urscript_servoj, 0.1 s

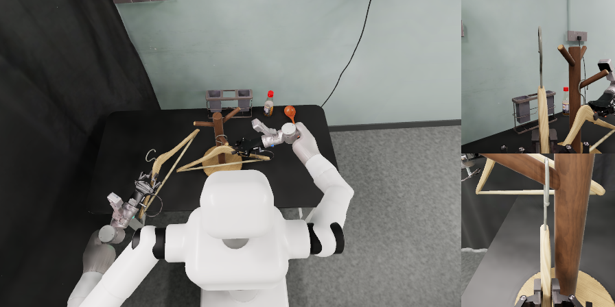R joints 52 30 -58 -61 42 -2 73, 455 -5 162, -14 96 -26, 99 12 -6, 12. L joints 69 41 -35 -119 -57 -35 -38, 296 307 269, 82 -54 18, -55 -84 0, 12. Camera -170 4 1216, 50 1 -87, -3 -100 -2
servoj([0.9031, 0.5155, -1.0131, -1.0661, 0.7253, -0.0304, 1.2687]) # right
rq_move(212) # right
servoj([1.1978, 0.7172, -0.6043, -2.0854, -0.9964, -0.6038, -0.6662]) # left
rq_move(212) # left

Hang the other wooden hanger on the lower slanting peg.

rq_move(145) # right
servoj([1.2014, 0.7126, -0.5990, -2.0578, -1.0293, -0.6366, -0.7347]) # left
rq_move(255) # left
